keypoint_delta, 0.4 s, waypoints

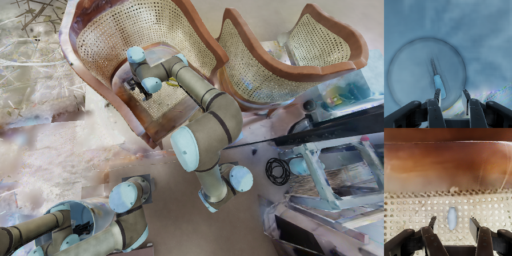R -227 859 436, -11 99 -9, -65 0 76, 56. L -582 1171 -343, 22 97 14, 98 -22 -2, 38. Camera 1313, 7 96 26, 100 -7 0

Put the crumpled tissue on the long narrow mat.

R497530497474500530526501469 L500500501496501498505499498
